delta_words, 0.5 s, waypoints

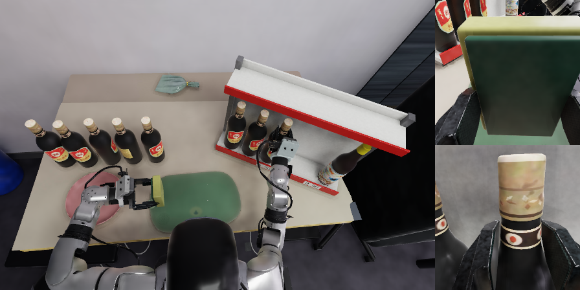R 269 630 426, 19 -16 97, 98 1 -19, 33. L -125 704 228, 97 16 16, 16 -2 -99, 57. Camera 855, 7 87 49, 100 -8 0

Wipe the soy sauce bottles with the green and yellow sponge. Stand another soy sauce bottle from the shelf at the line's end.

R left 2 up 44 near 3 tipaway 5 tipright 1 close 33 L left 3 up 47 near 3 tipright 1 close 41
